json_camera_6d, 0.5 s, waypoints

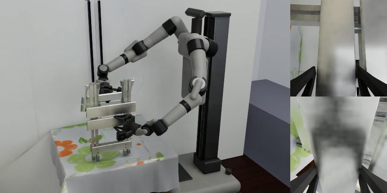R -204 43 1766, 17 78 -60, 19 -62 -76, 55. L -145 129 1663, -86 -26 44, 4 -89 -45, 60. Camera 919, 0 -94 -34
{"right": {"position": [-0.204, 0.043, 1.766], "rotation": [0.967, -0.012, 0.253, 0.191, -0.622, -0.760], "gripper": 0.055}, "left": {"position": [-0.145, 0.129, 1.663], "rotation": [-0.505, 0.369, -0.780, 0.040, -0.893, -0.448], "gripper": 0.060}}

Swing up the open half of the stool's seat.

{"right": {"position": [-0.204, 0.043, 1.766], "rotation": [0.967, -0.012, 0.253, 0.191, -0.622, -0.760], "gripper": 0.014}, "left": {"position": [-0.154, 0.126, 1.667], "rotation": [-0.505, 0.370, -0.780, 0.042, -0.892, -0.450], "gripper": 0.061}}
